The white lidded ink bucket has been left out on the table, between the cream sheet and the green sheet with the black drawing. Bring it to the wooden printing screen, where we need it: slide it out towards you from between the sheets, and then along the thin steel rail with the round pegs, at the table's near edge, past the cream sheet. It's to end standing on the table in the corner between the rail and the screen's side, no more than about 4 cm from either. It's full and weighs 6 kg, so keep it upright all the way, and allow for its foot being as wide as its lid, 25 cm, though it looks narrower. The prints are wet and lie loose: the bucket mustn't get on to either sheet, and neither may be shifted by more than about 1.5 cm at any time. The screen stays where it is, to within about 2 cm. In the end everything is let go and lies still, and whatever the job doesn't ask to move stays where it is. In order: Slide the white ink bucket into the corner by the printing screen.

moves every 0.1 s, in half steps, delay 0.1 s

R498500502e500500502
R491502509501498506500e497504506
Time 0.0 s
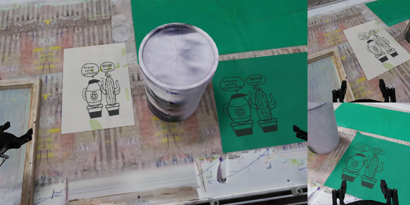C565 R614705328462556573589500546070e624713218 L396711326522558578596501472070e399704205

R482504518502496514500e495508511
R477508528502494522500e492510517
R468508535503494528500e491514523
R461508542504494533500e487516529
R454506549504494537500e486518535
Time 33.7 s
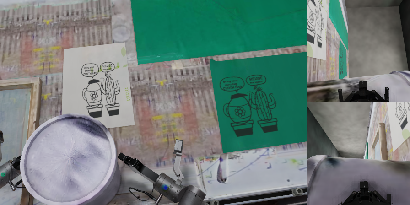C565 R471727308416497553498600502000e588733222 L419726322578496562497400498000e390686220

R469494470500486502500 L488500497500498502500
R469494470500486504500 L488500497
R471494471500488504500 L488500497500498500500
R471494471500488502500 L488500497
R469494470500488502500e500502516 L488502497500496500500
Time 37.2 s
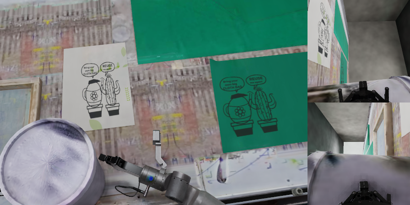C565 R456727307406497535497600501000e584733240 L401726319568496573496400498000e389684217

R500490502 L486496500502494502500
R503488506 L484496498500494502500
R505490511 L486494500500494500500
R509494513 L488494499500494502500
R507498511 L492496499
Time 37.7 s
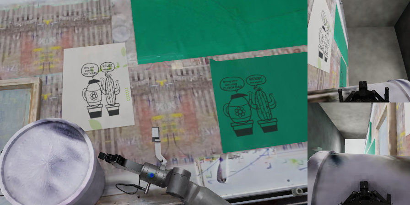C565 R456724308406495532495600501000e584733242 L397725320564496577496400497000e389683215

R507500509500502498540 L492498495500498502540
R507498509500502500540 L492496495500496500540
R507496509500500500540 L491494495500496500540
R507498509500500500540 L493498493500498502540
R507498509500500500529 L493498493500498500528
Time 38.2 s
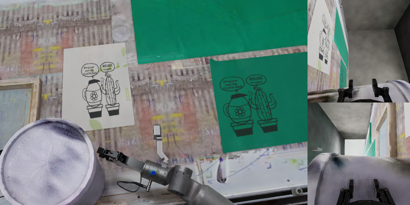C565 R457724309406495533496600501047e585733243 L395724319562496579497400497048e389680214

R507498507500500500516 L492496495500496500515
R507498509 L492496495
R507498509 L495496493
R507496509 L493496493500498500500
R507496507 L493496493500496500500
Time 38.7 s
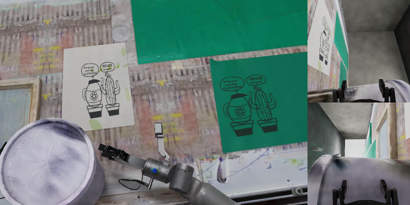C565 R458723311406495533495600501069e585732244 L394723318560496580497400497069e388678213

R507496507 L492496495
R507498507 L495498493500498502500e499498488
R507498507 L494498495
R504500504 L496500496
R502500504
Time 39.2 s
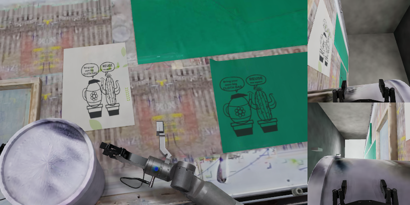C565 R459722312406495533495600501069e586732244 L392722316558496581497400497069e388677211

hold
hold
R502502502
hold
hold
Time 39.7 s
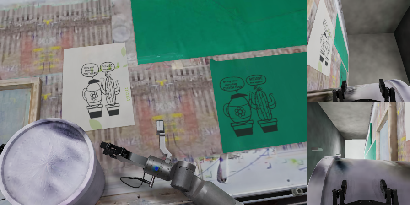C565 R459722312406495533495600501069e586732244 L392722316558496581497400497069e388677211

hold
hold
hold
hold
hold
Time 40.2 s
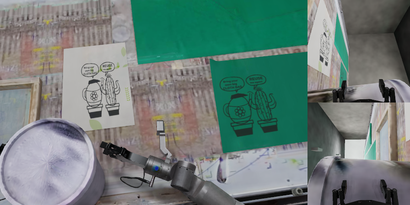C565 R459722312406495533495600501069e586732244 L392722316558496581497400497069e388677211

hold
hold
hold
hold
hold
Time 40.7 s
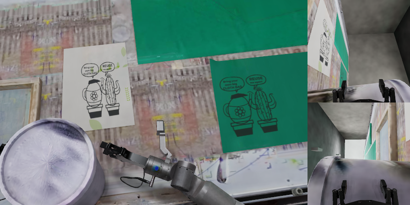C565 R459722312406495533495600501069e586732244 L392722316558496581497400497069e388677211

done
